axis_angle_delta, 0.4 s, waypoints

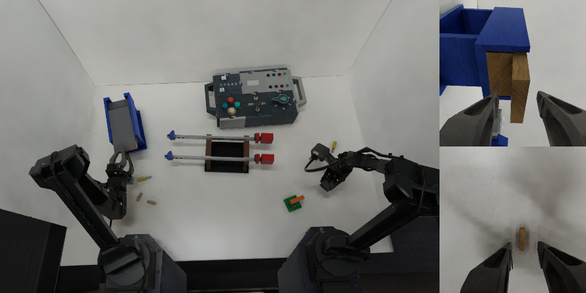R 251 -374 30, 0 1 -100, 67 -74 0, 27. L 351 352 132, 100 -1 -3, 3 0 100, 40. Camera -20 32 1017, 39 -1 -92, -4 -100 -1

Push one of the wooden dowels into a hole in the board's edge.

right position: -0.1 0.1 -1.7; rotation: -0.16 0.52 0.84 0.4; gripper: 2.6
left position: 1.6 -0.3 -0.1; rotation: -0.11 -0.97 -0.23 1.7; gripper: 4.0
